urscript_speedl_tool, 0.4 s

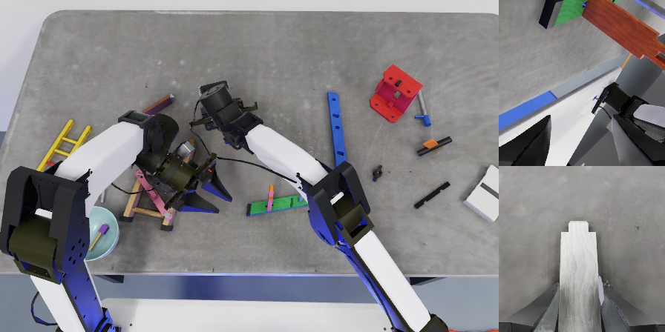R -78 823 531, -22 70 68, 95 1 30, 27. L -60 732 247, 77 52 -37, 63 -69 34, 41. Camera 839, 0 91 41, 100 0 0

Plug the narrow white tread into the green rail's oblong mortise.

speedl(in_tool([0.028, 0.034, -0.093, 0.10, -0.18, 0.42]), a=5) # right
rq_move(255) # right
speedl(in_tool([0.000, 0.000, 0.000, 0.00, 0.00, 0.00]), a=5) # left
rq_move(132) # left
